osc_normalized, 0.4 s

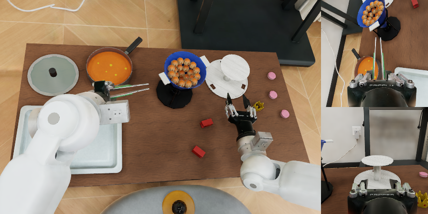R 541 -253 285, 96 -12 -24, -12 -99 0, 55. L 497 176 405, 59 -29 -75, -80 -13 -58, 30. Camera 158 198 1068, 39 -20 -90, -10 -98 18

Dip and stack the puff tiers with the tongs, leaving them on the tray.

[0.000, 0.000, 0.000, 0.000, 0.000, 0.000, -0.10, -0.160, 0.151, -0.222, -0.233, 0.194, 0.326, 0.54]
